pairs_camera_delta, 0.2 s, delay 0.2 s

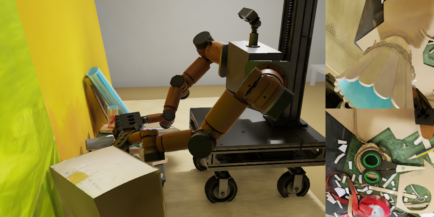R -228 204 2020, -9 91 40, 93 22 -29, 31, tips -95 -78 145, -90 -107 148, -67 -124 144, -38 -90 42, -19 -109 35. L -137 235 1868, 63 60 49, -77 58 27, 151, tips -94 47 166, -181 205 114, -158 229 109, -37 91 43, -19 109 34. Camera 911, 0 -94 -34

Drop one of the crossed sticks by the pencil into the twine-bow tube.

R: position x=+3 y=+2 z=-1 rotation rx=-0.6 ry=-1.7 rz=+0.4 grip=-1 thumb thumb_x=+0 thumb_y=+0 thumb_z=+0 index index_x=+0 index_y=-1 index_z=+0 ring ring_x=+0 ring_y=+0 ring_z=+0 little little_x=+0 little_y=+0 little_z=+0 | L: position x=+1 y=-7 z=+0 rotation rx=-0.1 ry=-1.2 rz=+0.2 grip=-1 thumb thumb_x=+0 thumb_y=+1 thumb_z=+0 index index_x=+0 index_y=+0 index_z=-1 middle middle_x=+0 middle_y=+0 middle_z=+0 ring ring_x=+0 ring_y=+0 ring_z=+0 little little_x=+0 little_y=+0 little_z=+0
